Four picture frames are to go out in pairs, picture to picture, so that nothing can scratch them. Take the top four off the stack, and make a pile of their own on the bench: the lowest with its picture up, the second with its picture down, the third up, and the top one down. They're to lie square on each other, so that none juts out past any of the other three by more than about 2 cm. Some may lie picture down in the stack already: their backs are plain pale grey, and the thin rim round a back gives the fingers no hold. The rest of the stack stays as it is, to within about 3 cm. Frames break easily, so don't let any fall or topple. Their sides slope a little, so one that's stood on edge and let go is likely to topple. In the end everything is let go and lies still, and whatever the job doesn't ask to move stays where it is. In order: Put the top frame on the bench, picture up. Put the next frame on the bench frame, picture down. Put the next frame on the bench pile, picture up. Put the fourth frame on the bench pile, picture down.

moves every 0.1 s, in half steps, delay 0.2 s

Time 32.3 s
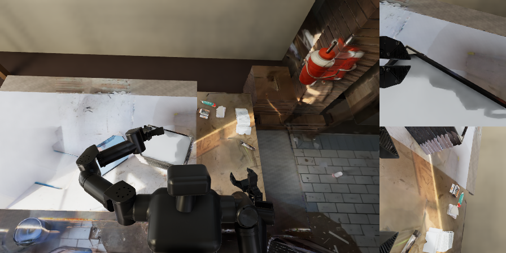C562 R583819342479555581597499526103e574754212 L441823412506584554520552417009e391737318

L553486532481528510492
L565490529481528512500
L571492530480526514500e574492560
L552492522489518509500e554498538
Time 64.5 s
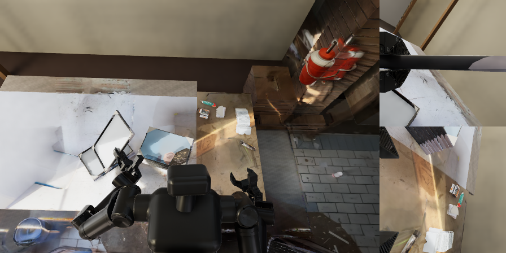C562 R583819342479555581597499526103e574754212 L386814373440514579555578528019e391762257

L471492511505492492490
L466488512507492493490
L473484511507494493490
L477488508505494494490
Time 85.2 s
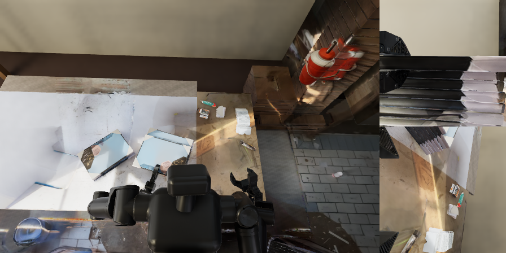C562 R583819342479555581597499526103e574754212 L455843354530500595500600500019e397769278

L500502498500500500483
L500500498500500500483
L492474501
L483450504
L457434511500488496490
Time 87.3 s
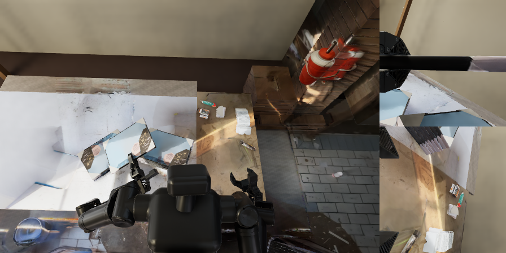C562 R583819342479555581597499526103e574754212 L409821366458505590535593511019e390762265

L439466522510482485490e501496476
L434472517508480479490
L440474516508484481490
L440466520510484483490
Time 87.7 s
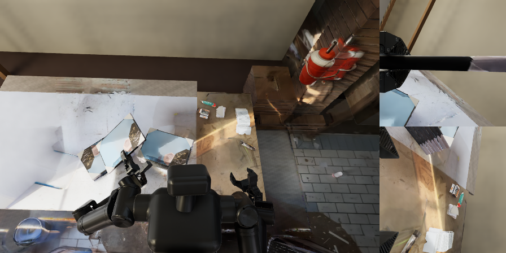C562 R583819342479555581597499526103e574754212 L396816370446510583547586520019e389760262

L440472520508484483490e502498486
L442468520510486485490e504500484
L465478510507490491490
L471484507507492493490
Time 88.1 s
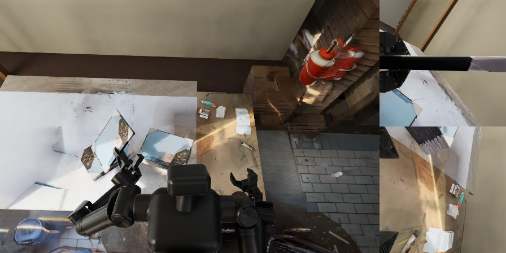C562 R583819342479555581597499526103e574754212 L384812374439514578555578530019e388759260

L473484511507492491490
L469480511507492491490
L475482509505494492490
L479484508504496496490
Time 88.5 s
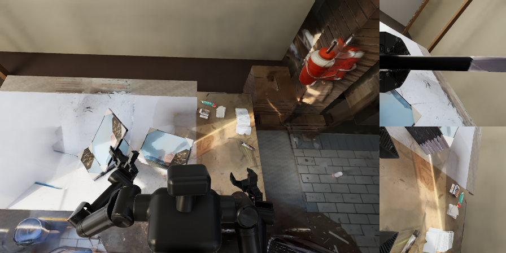C562 R583819342479555581597499526103e574754212 L380811375436516575558574534019e388759259

L483484508506496497490
L483486508504496496490
L481486506504496496490
L481486506504496496490
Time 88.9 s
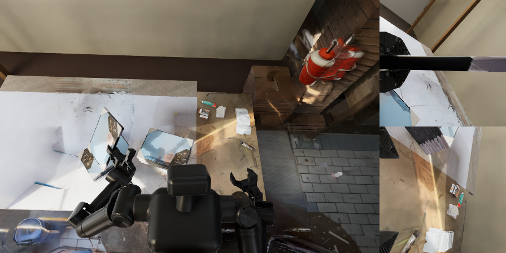C562 R583819342479555581597499526103e574754212 L376810376434518573561570537019e388759259

L487488507
L493490505527492475490
L496490504550486449490
L492496495564480430490
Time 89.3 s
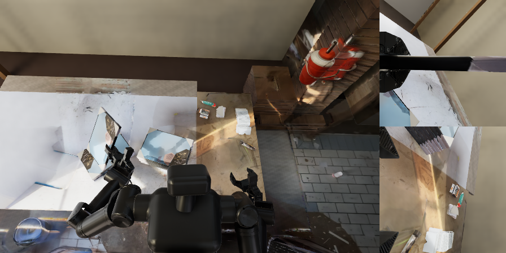C562 R583819342479555581597499526103e574754212 L375808377434518573566561544019e391761257

L493500493573478421490
L493500493575476418490e614572468
L493502493575476418490e620568485
L492496495577476418490
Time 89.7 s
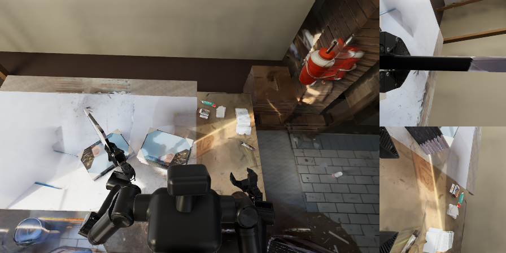C562 R583819342479555581597499526103e574754212 L375808377435518574574493567019e405770251

L494496497577476418490
L496492500568478427490
L498490502561480436490
L498484502536490468490e517508510
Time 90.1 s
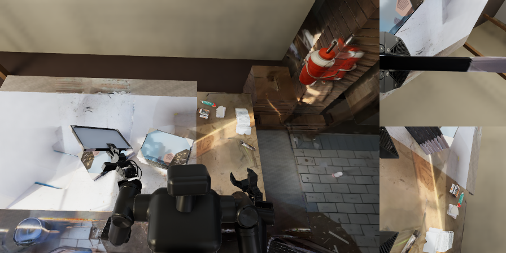C562 R583819342479555581597499526103e574754212 L374810376434519573537425554019e423779251

L498484502513496493490e491500505
L500486504
L500490504
L498490504
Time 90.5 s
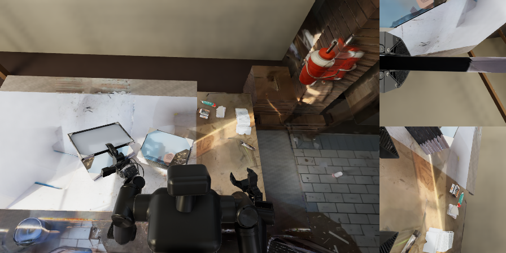C562 R583819342479555581597499526103e574754212 L374809376433518572523413543019e428781252

L498490504
L498490502
L500492502
L500494500
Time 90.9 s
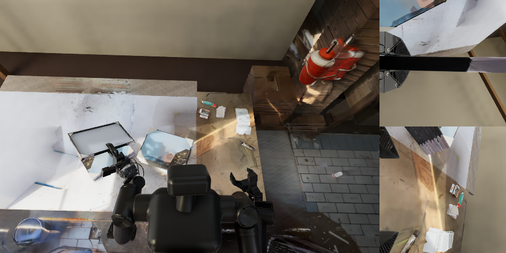C562 R583819342479555581597499526103e574754212 L374809377433518572523413543019e428781252

hold
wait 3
L480514502502498484490
L461526506504498466490
L449530507504494462490
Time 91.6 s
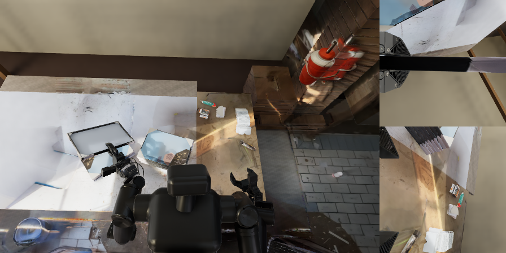C562 R583819342479555581597499526103e574754212 L373809377434519572521412542019e427781252

L449528505506494462490e461492510
L451542507506492462490e462492516
L449542509504492464490
L459556508503492470490
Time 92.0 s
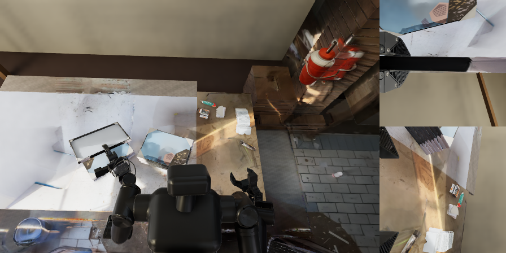C562 R583819342479555581597499526103e574754212 L364818378439536571491408539019e422780254

L465560506502492478490
L473568505500494480490
L485570504499496488490
L494570501
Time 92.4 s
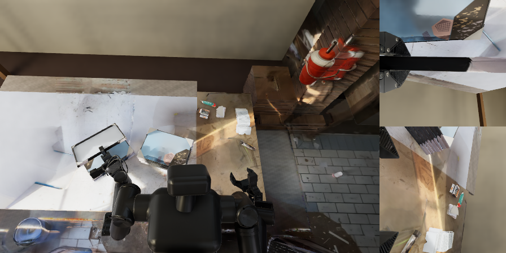C562 R583819342479555581597499526103e574754212 L357828379443545568474411537019e420780258

L504560502
L508550503500502496504e495500513
L506542505e491498513
L513550491498502500526
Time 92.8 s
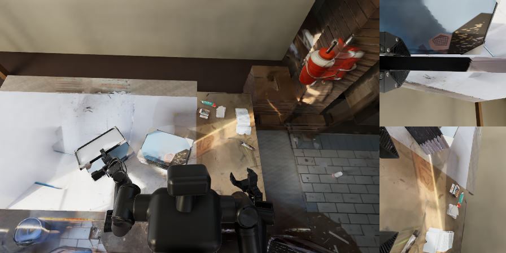C562 R583819342479555581597499526103e574754212 L355841379443547568470412536019e421781262

L520554482498500500526
L531564471498500498532
L538572464498500496519
L529552473498500496511
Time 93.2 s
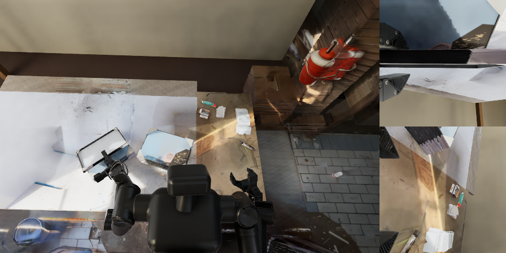C562 R583819342479555581597499526103e574754212 L357848377443545568472411536040e421781263

L527548473e499498494
L527550473e497498494
L539546456
L544528448
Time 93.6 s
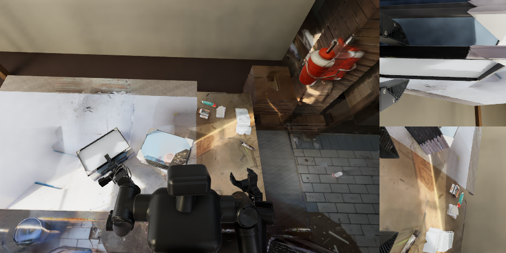C562 R583819342479555581597499526103e574754212 L362858371443545568471411535055e424782260

L548490447
L544458448
L535426459496502496514e484472426
L524410468496502496514e473468435
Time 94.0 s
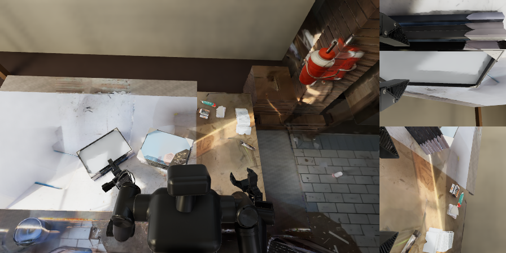C562 R583819342479555581597499526103e574754212 L368856364442545568472411535055e425781254

L518396486498502498540
L513396487498502498539
L511440491498502498529
L505486492498500498514
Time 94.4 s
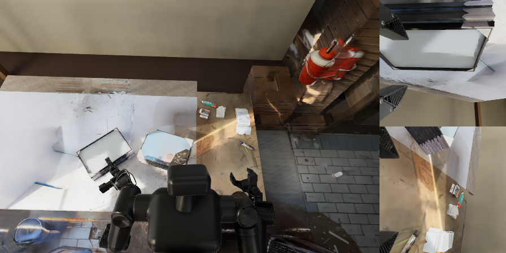C562 R583819342479555581597499526103e574754212 L371836360443546568471411536082e422776242

L505514492
L506514497
L506512497
L506512497
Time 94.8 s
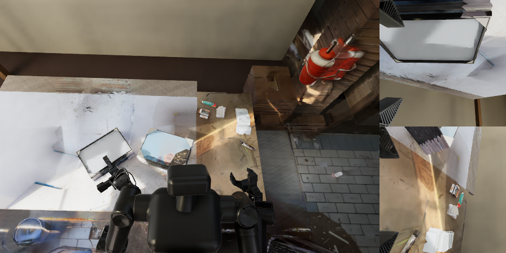C562 R583819342479555581597499526103e574754212 L371829359443546568471411536104e420774240

L506510497
L504508498
L502506498
hold
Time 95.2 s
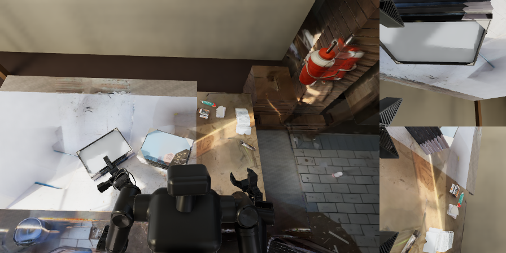C562 R583819342479555581597499526103e574754212 L372831359443547568470412536104e420774240

hold
hold
hold
hold
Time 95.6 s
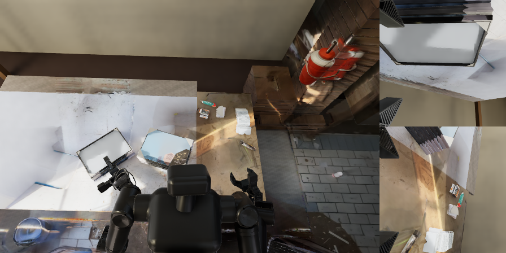C562 R583819342479555581597499526103e574754212 L372831359444547568470412537104e421774240

hold
hold
hold
hold
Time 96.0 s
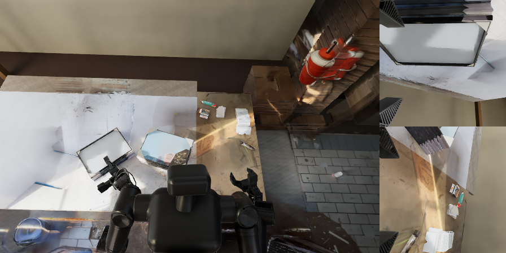C562 R583819342479555581597499526103e574754212 L372831359444547568470412537104e421774240

hold
hold
hold
hold
